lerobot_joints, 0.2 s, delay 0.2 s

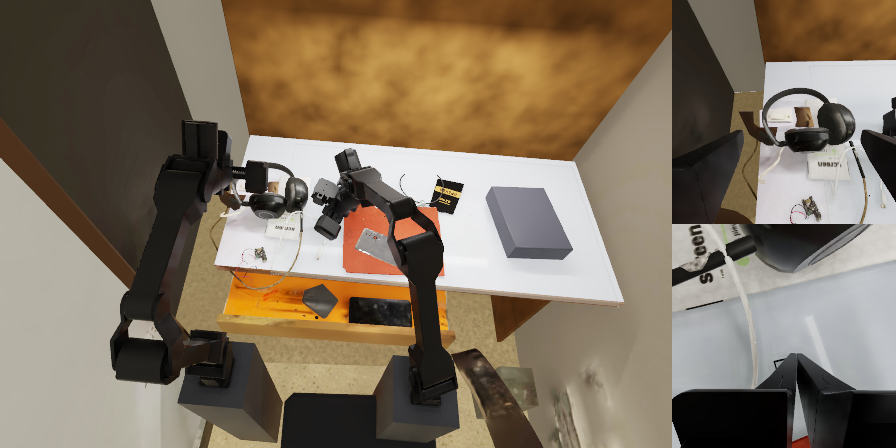R joints 24 127 94 -36 -20 -45, 432 26 17, 17 45 -88, 95 -31 3, 0. L joints -1 70 75 -45 0 1, 353 226 274, 76 0 -65, -1 -100 -1, 86. Camera -196 -23 917, 56 2 -83, 8 -100 3
{"right_j1.pos": 24.0, "right_j2.pos": 127.0, "right_j3.pos": 93.6, "right_j4.pos": -35.6, "right_j5.pos": -20.0, "right_j6.pos": -44.8, "right_grip.pos": 0, "left_j1.pos": -0.6, "left_j2.pos": 70.1, "left_j3.pos": 74.6, "left_j4.pos": -44.7, "left_j5.pos": -0.2, "left_j6.pos": 0.6, "left_grip.pos": 100}

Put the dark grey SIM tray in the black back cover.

{"right_j1.pos": 22.7, "right_j2.pos": 129.5, "right_j3.pos": 97.9, "right_j4.pos": -38.1, "right_j5.pos": -20.5, "right_j6.pos": -46.4, "right_grip.pos": 0, "left_j1.pos": -0.6, "left_j2.pos": 70.1, "left_j3.pos": 74.6, "left_j4.pos": -44.7, "left_j5.pos": -0.2, "left_j6.pos": 0.6, "left_grip.pos": 100}
